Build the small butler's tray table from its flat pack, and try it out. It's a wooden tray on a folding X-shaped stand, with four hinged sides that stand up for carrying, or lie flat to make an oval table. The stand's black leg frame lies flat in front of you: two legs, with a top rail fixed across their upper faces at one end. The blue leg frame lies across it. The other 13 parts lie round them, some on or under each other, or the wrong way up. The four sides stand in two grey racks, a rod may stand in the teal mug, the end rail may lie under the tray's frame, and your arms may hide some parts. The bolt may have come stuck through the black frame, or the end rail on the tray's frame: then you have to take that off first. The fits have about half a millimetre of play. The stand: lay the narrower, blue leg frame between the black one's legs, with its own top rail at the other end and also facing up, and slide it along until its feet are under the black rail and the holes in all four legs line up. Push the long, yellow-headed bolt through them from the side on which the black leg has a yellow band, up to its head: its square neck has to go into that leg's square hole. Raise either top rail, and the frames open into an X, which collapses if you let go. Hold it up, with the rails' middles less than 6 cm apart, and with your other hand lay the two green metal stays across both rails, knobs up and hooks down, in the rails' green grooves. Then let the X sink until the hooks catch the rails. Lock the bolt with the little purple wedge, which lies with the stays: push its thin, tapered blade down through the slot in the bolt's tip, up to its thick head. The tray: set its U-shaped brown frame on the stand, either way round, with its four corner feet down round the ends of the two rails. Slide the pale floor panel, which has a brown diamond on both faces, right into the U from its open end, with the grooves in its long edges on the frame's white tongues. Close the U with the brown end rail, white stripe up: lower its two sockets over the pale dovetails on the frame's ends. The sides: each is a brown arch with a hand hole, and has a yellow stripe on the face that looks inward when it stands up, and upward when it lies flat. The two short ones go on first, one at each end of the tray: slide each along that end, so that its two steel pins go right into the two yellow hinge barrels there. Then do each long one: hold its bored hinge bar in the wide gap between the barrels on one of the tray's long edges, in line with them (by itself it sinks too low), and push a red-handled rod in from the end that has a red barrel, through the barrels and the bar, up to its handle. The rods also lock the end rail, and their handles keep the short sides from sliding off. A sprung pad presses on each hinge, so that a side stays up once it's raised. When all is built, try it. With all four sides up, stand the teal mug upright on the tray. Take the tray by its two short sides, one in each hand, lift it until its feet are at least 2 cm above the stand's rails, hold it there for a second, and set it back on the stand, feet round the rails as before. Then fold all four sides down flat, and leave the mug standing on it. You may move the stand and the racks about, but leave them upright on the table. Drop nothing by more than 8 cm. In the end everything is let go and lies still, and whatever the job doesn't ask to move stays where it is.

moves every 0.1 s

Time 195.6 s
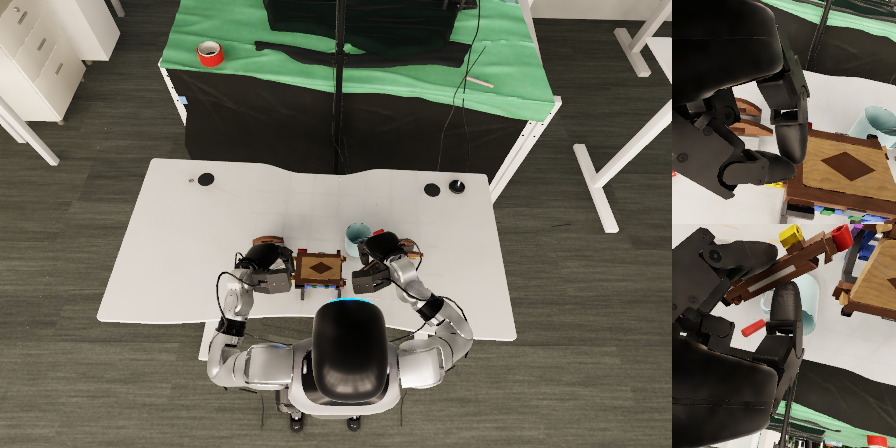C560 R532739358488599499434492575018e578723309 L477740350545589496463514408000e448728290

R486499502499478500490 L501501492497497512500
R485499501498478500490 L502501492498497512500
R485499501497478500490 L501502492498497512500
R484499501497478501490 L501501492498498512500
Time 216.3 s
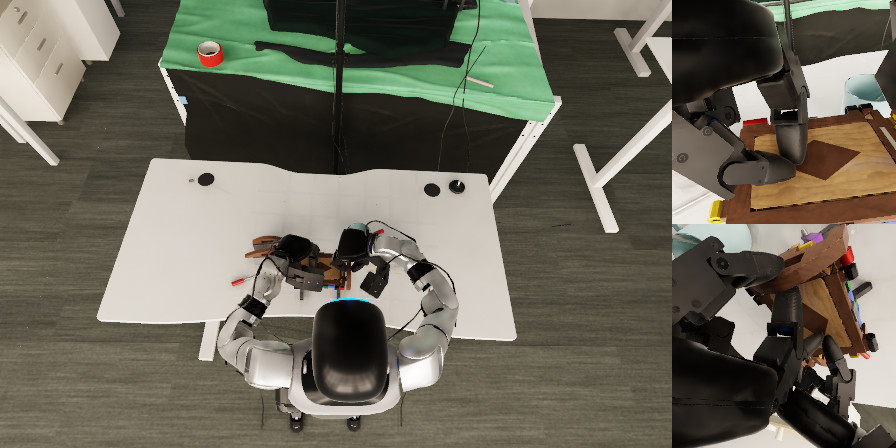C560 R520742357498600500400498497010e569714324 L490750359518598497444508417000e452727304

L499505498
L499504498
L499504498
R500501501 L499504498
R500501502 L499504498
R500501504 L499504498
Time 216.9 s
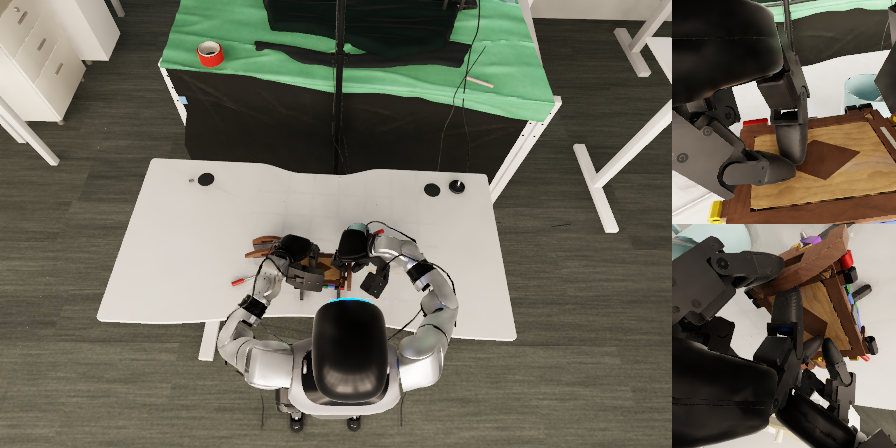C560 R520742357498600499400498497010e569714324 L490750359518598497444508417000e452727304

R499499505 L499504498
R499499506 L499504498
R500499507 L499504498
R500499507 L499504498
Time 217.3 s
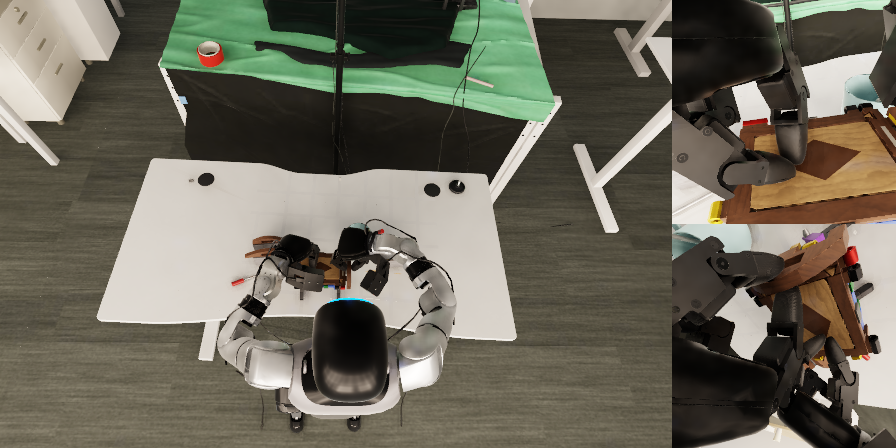C560 R520742359498600499400498496010e568714325 L490750359518598497444508417000e452727304

R500499507 L499504498
R501499507 L499504498
R501500508 L499504497
R501500506 L500504497
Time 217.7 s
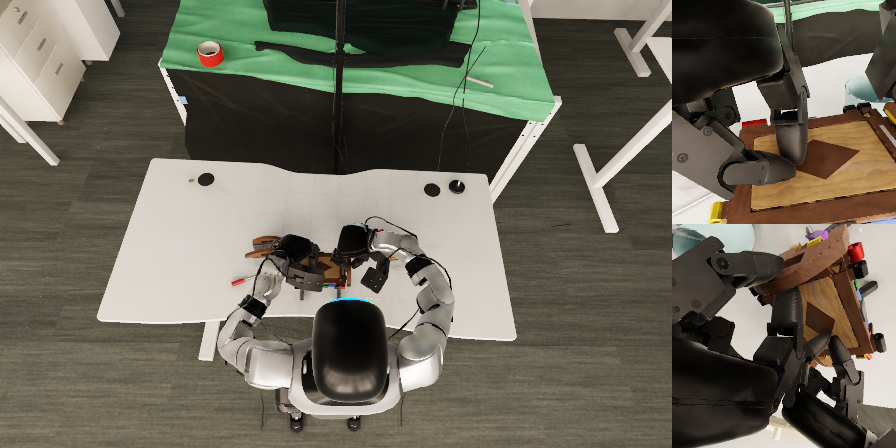C560 R519742360498600499400498495010e566713326 L490750360518598498445509417000e452727304

R501500504 L499504497
R501500503 L500504497
R501500503 L500504497
R501500503 L500504497
R501500503 L500504497
R501500503 L499504497
R500500503 L499504497
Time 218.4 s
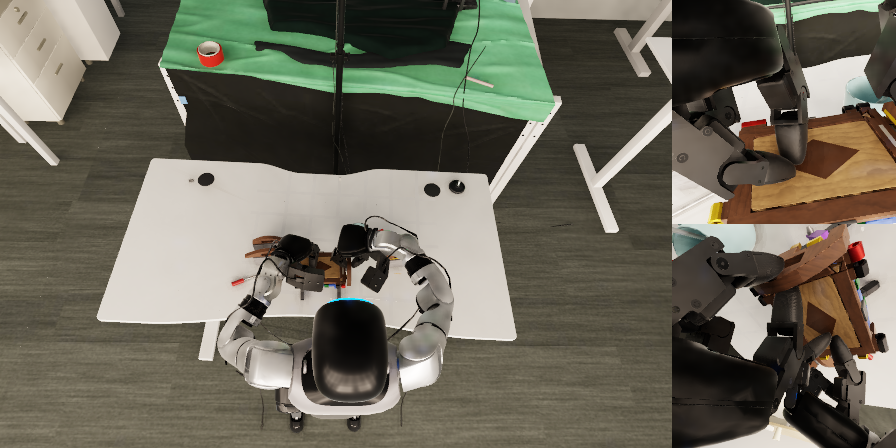C560 R519742361498600499400498495010e566712326 L490750360518598498445509417000e452727304

R500500502 L499504497
L499504497
L499504497
L500504497
R500500501 L500504497
R500500502 L499504497
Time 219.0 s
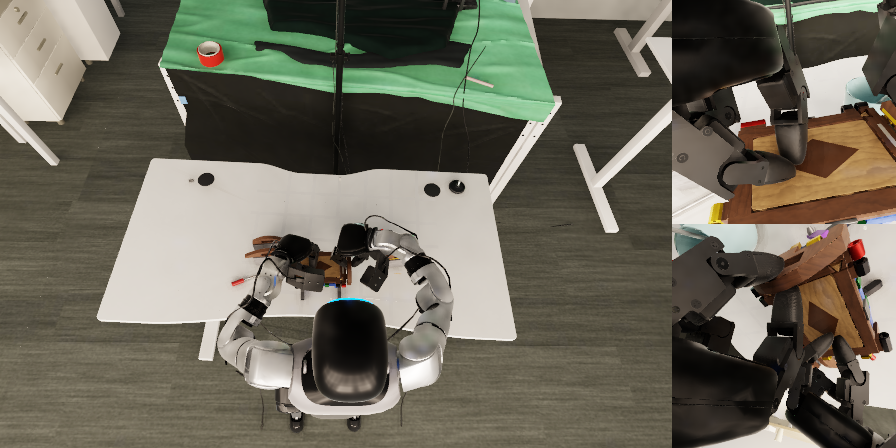C560 R519742361498600499400498496010e566712327 L490750360518598499445509417000e452727304

R500500503 L499504497
R500500503501499500494 L499504497
R500500503 L499504497
R500500503 L499504497
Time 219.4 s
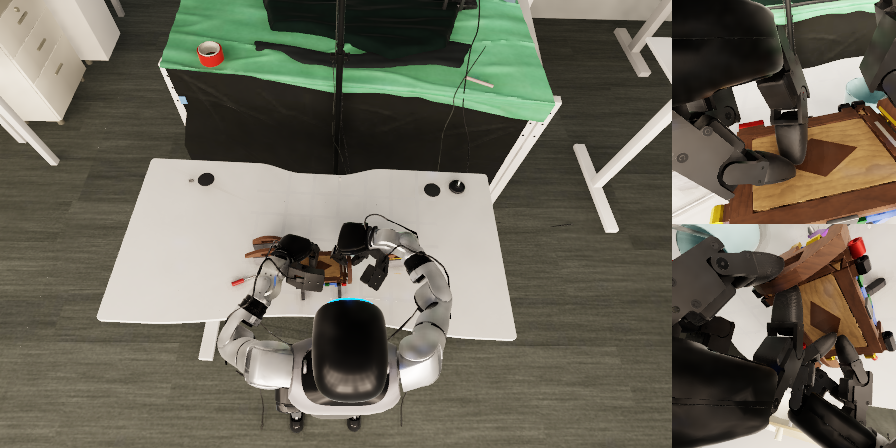C560 R519742362498600500400498496010e565712327 L490750360518598499445509417000e452727304

R500500504 L499504497
R500500504 L499504497
R501500502 L499504497
L499504497
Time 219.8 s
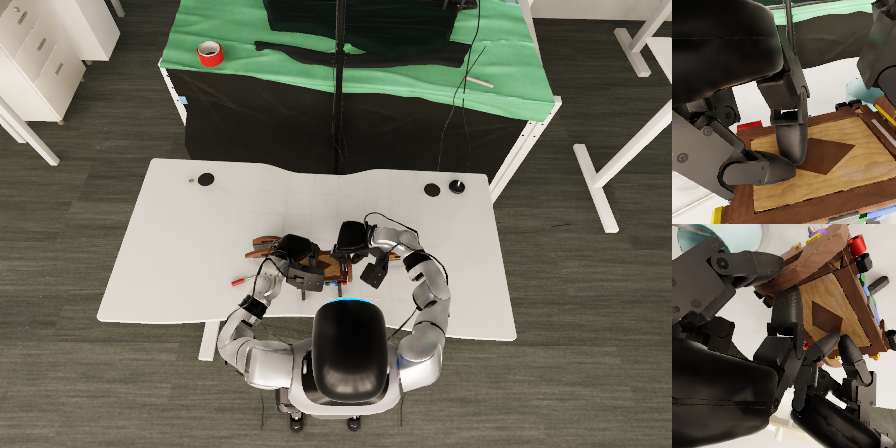C560 R519742363498600500400498495010e564711328 L490750360519598499445509417000e452727304

L499504497
L499504497
L499504497
L499504497
L499504497
L499504497
R500500502501499499494 L499504497
R500500503 L499504497
R500500504 L499504497
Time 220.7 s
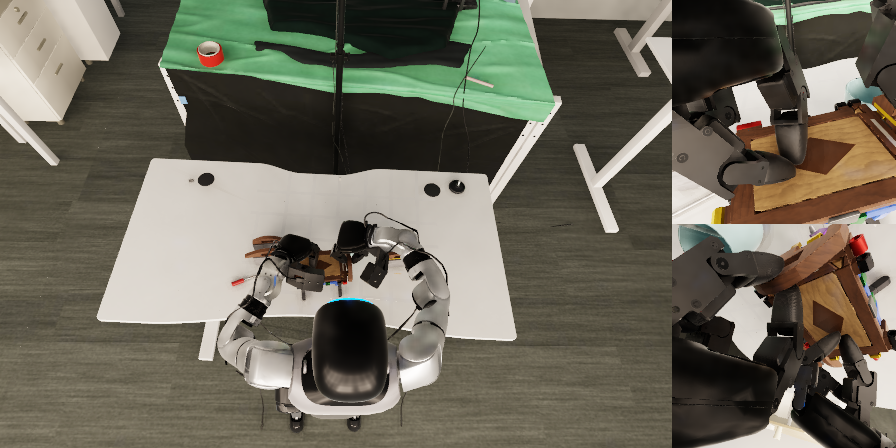C560 R519742364498600501400498494010e563710328 L490750360519598499445510417000e452727304

R499500504 L499504497
R499500505 L499504497
R499500506 L499504497
R499500504 L499504497
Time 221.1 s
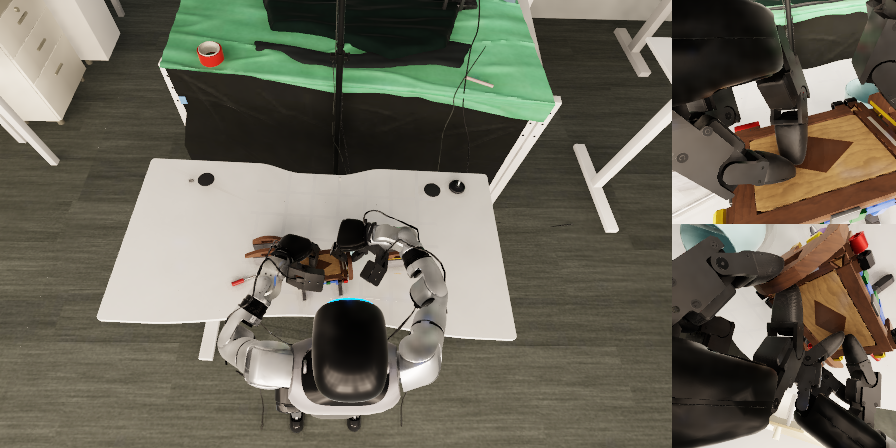C560 R519742365499600501400499494010e562709329 L490750360519598499445510417000e452727304

R499500502 L499504497
L499504497
L499504497
L499504497
L499504497
L499504497
L499504497
R500500498500499499494 L499504497
R501500496 L499504497
R501500494 L499504497
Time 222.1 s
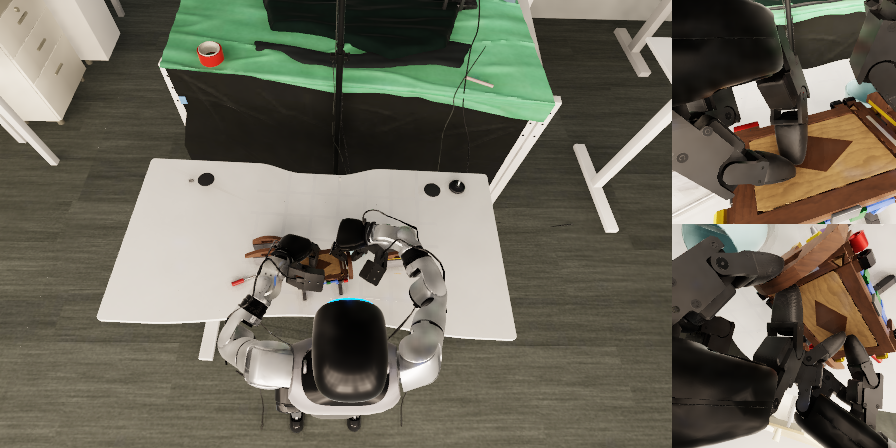C560 R519742365500600501400500494010e562709329 L490750360519598499445510417000e452727304

R501500492500499500494 L499504497
R503500493 L499504497
R505500494 L499504497
R504500495 L499504497
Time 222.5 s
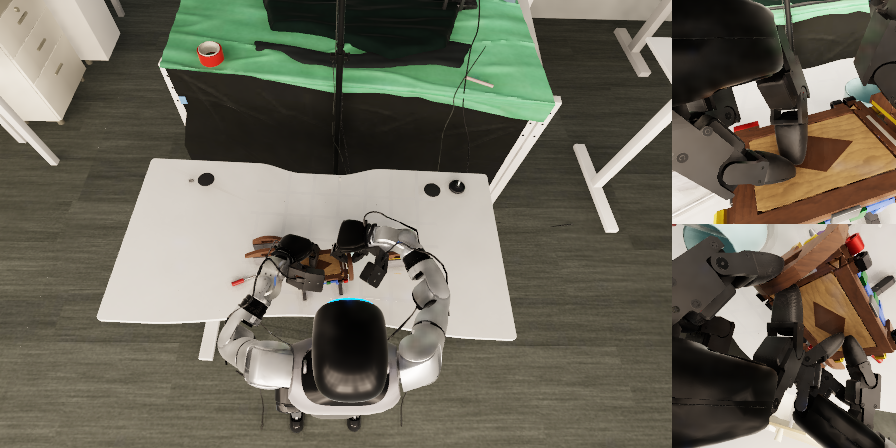C560 R520742364500600502400500495010e564710328 L490750360519598499445509417000e452727304

R504500496 L499504497
R503500497 L499504497
R503500497 L499503497
R503500497 L499504497
R503500497 L499504497
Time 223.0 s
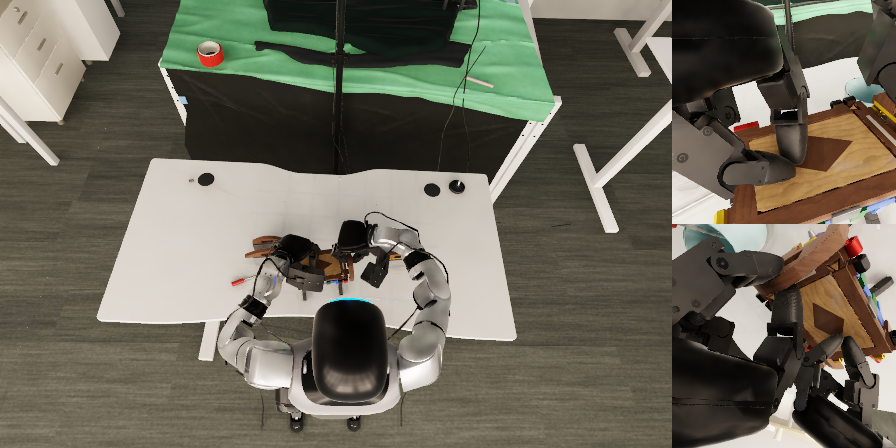C560 R520742364500600502400500495010e564710328 L490750360519598499445509417000e452727304

R502501498 L499504497
R501501498 L499503497
L499503497
L499504497
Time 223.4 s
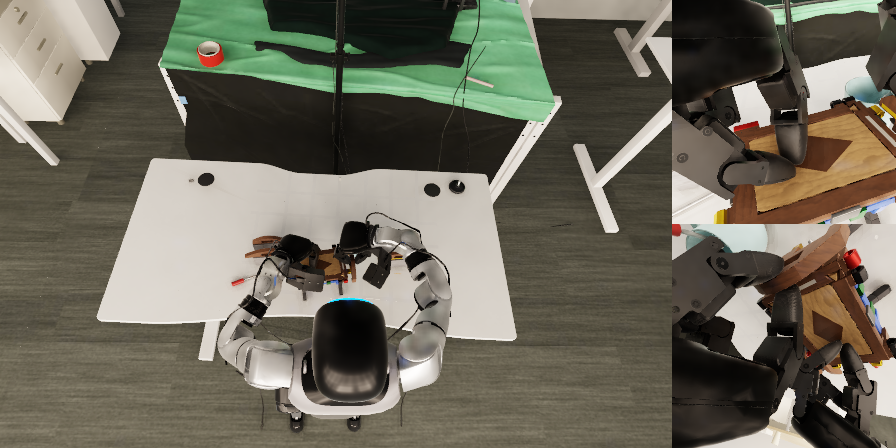C560 R522742363501600501400501494010e565710328 L490750360519598499445509417000e452727304

R496498499 L499504497
R496498500 L499504497
R497499500 L499504497
R498499500 L499504497
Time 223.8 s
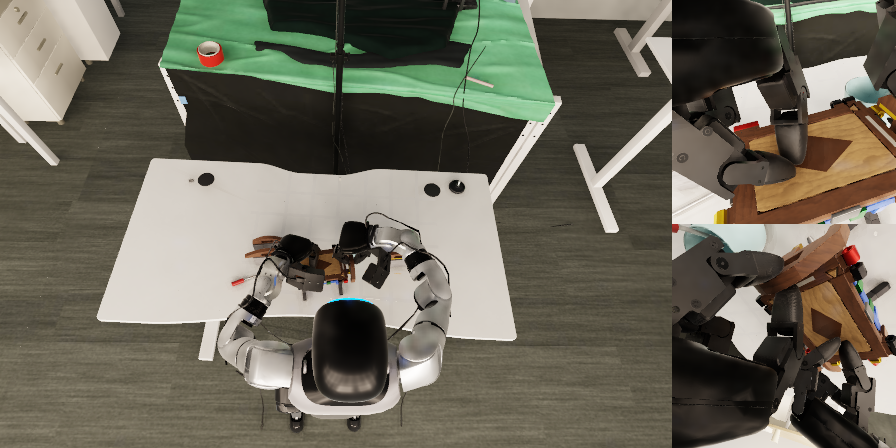C560 R521742363500600501400500494010e564710328 L490750360519598499445509417000e452727304

L499504497
L499504497
L499504497
R498499499502497498494 L499504497
R497499498503495496494 L499504497
R496499498502496496494 L499504497
R496500498501498497494 L499504497
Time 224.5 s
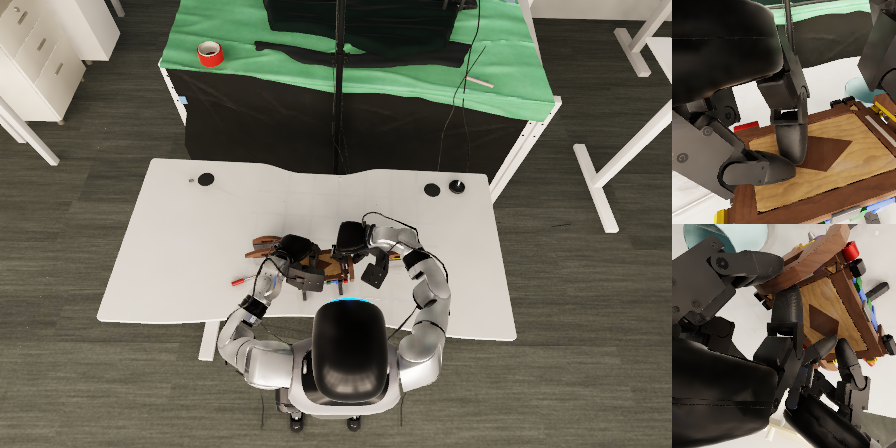C560 R520741363502600503400503490010e564710328 L490750360519598499445509417000e452727304

R498501498 L499504497
L499504497
L499504497
L499504497
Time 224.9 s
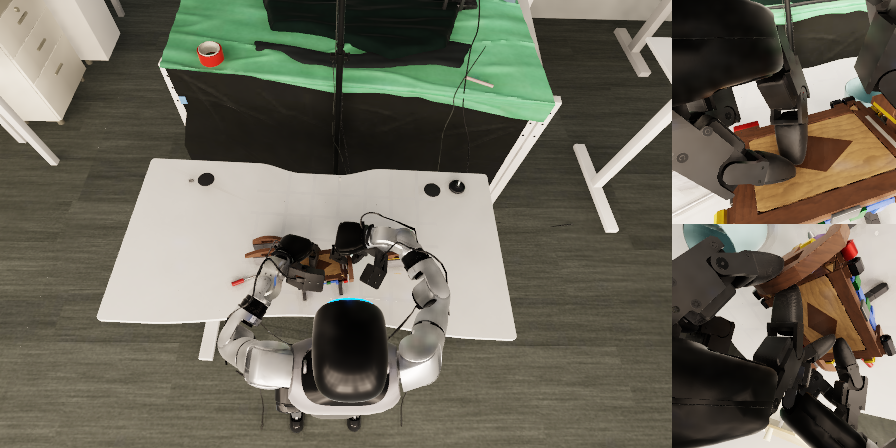C560 R519741363503600504401504490010e563710328 L490750360519598499445509417000e452727304

L499504497
L499504497
L499504497
L499504497
L499504497
L499504497
L499504497
R500500502 L499504497
R500500503 L499504497
R499500504 L499504497
R498500505500499500494 L499504497
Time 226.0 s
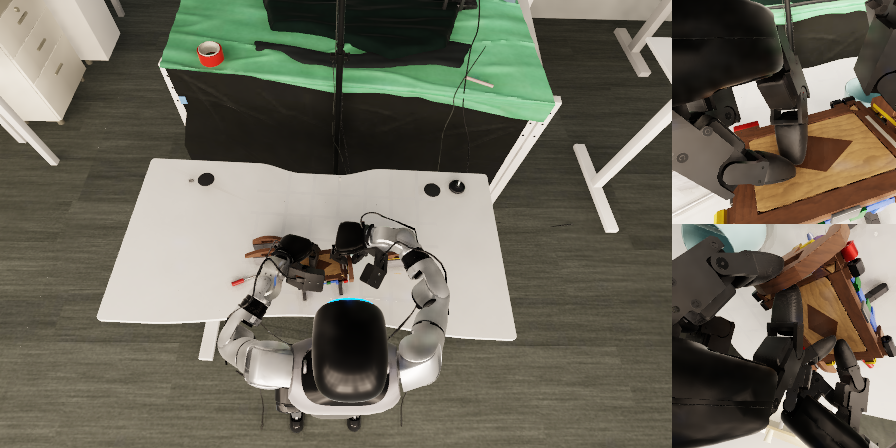C560 R519742363503600503401504490010e563710329 L490750360519598499445509417000e452727304

R498500506 L499504497
R499500506 L499504497
R499500506 L499504497
R498500506 L499503497
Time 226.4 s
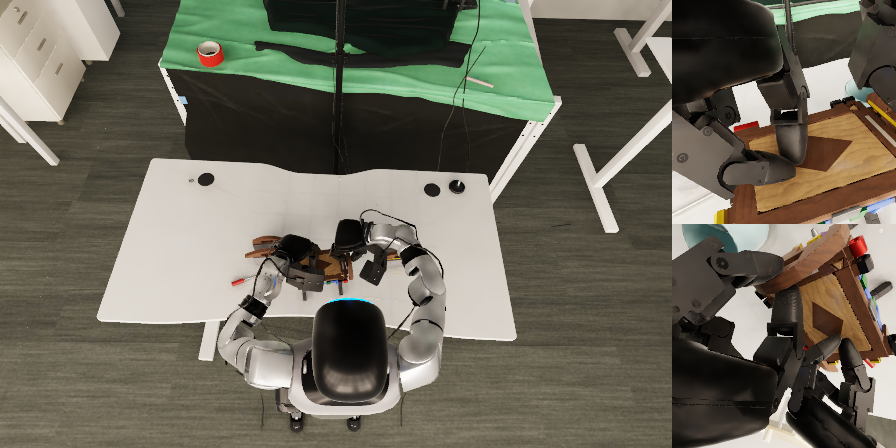C560 R519742365503600503401503489010e560708330 L490750360519598499445509417000e452727304

R498500506 L499504497
R498500507 L499504497
R499500504 L499504497
R499500502 L499503497
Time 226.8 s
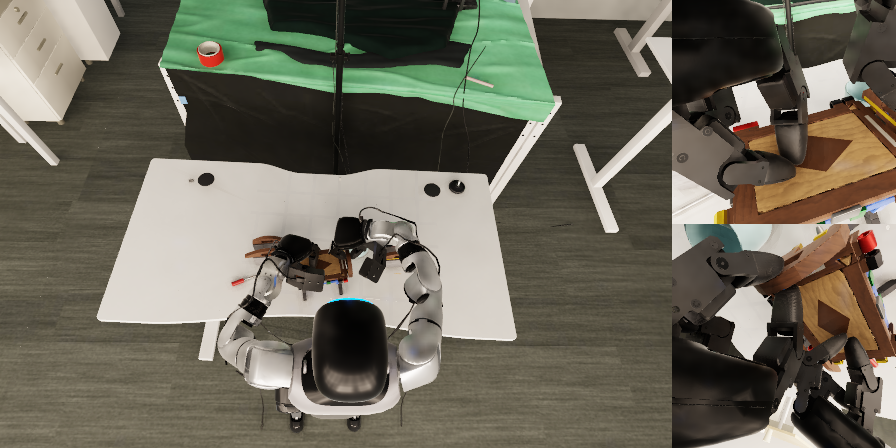C560 R518742367503600503401503490010e558707331 L490750360519598499445509417000e452727304

L499504497
L499504497
L499504497
L499504497
L499504497
L499504497
L499504497
R499500500501499500519 L500502498
R499500500501499499519 L500500500499501500500
R499500500500500499514 L501498500
